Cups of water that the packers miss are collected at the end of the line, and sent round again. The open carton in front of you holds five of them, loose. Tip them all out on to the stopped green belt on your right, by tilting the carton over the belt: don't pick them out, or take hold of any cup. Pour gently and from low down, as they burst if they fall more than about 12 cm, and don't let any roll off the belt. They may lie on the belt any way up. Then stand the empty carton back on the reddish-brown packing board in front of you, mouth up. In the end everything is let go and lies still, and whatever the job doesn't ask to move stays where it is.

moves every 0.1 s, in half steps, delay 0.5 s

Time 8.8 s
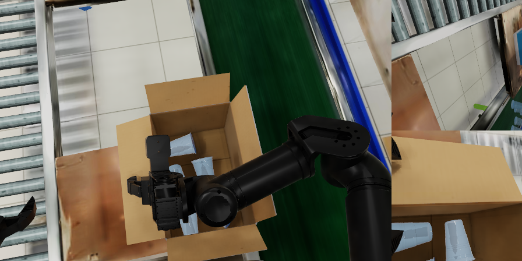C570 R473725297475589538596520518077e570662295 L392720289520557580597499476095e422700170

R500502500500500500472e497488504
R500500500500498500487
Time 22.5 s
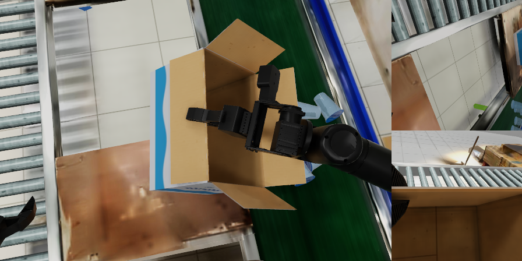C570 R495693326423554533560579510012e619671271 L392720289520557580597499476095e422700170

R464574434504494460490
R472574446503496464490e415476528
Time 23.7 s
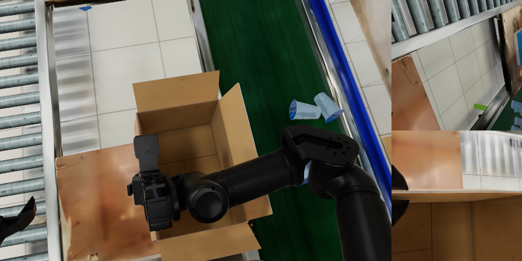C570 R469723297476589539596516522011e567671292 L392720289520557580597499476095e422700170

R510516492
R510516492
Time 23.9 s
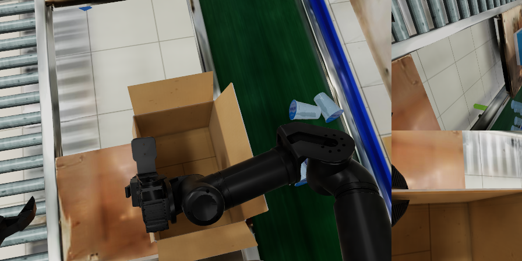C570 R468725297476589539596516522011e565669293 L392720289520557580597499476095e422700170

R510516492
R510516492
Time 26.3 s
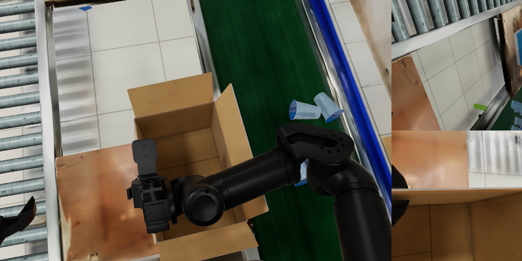C570 R469727296478590538596514523013e565669292 L392720289520557580597499476095e422700170

R518390524495500534529
R520386534495498538520
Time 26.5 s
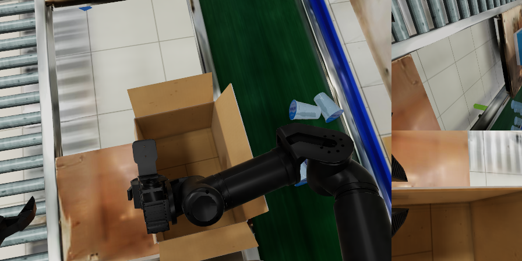C570 R470728296478590538596514522037e566669293 L392720289520557580597499476095e422700170

R523394547495500536521
R519404549495500536513
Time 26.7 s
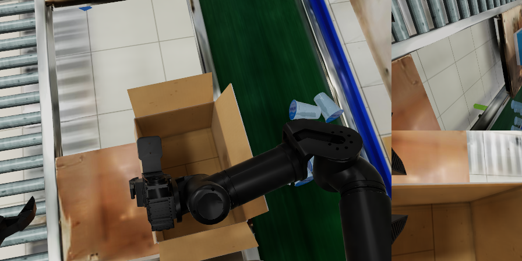C570 R471723296475590536596519521051e569665294 L392720289520557580597499476095e422700170

R515430540497500526511
R511452527499500518506
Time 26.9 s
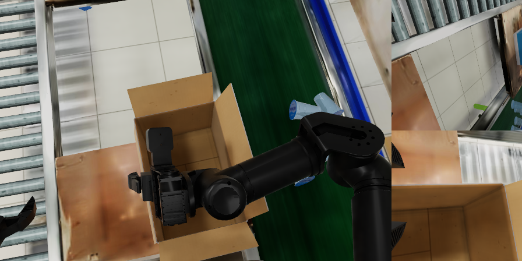C570 R472713298466587535594528521067e576661295 L392720289520557580597499476095e422700170

R502474511500500510500
R501490504
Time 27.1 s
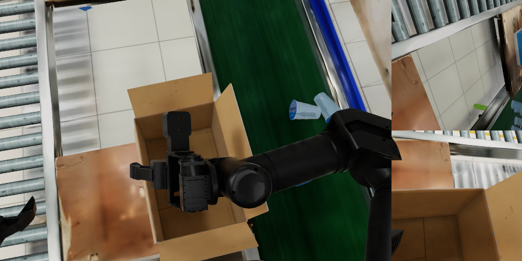C570 R475702301455583532589541520081e587659294 L392720289520557580597499476095e422700170

R496494497
R496494499
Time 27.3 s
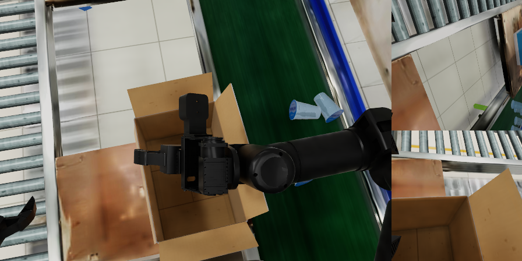C570 R477694306446578530584551519090e595657292 L392720289520557580597499476095e422700170

R496494499
R496494499
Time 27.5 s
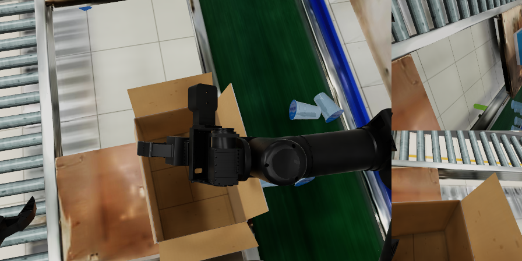C570 R478690308442576530581555518094e598656291 L392720289520557580597499476095e422700170

R496494499
R498496500
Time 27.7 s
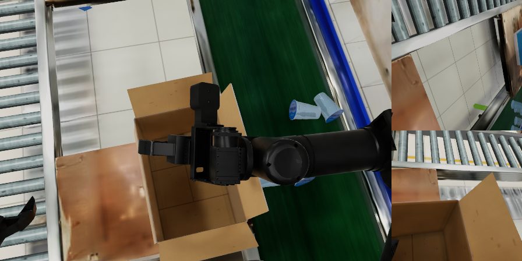C570 R478690309442575530581556518094e599656291 L392720289520557580597499476095e422700170

hold
hold
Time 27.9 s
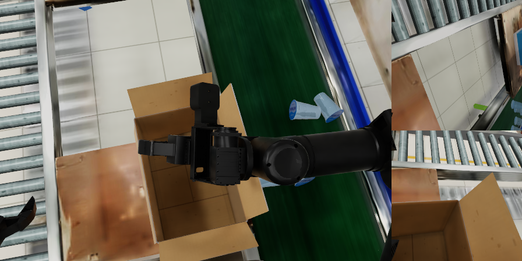C570 R478690308442575530581556518094e599656291 L392720289520557580597499476095e422700170

hold
hold
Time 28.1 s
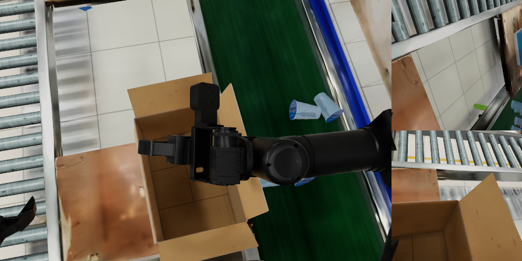C570 R478690308441575530581556518094e599656291 L392720289520557580597499476095e422700170

hold
hold
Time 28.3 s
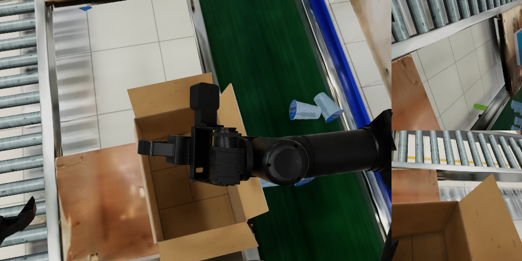C570 R478690308441575530581556518094e599656291 L392720289520557580597499476095e422700170

hold
hold
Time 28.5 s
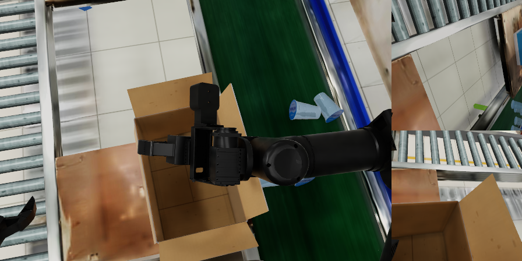C570 R478690308441575530581556519094e599656291 L392720289520557580597499476095e422700170

hold
hold
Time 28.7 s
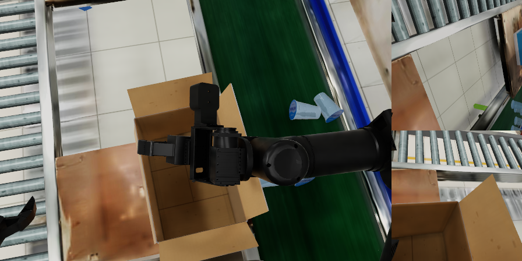C570 R478690308441575530581556519094e599656291 L392720289520557580597499476095e422700170

hold
hold
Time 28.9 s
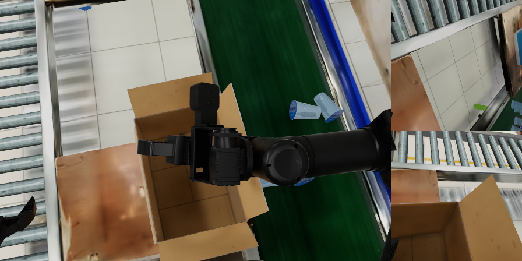C570 R478690308441575530581556519094e599656291 L392720289520557580597499476095e422700170

done
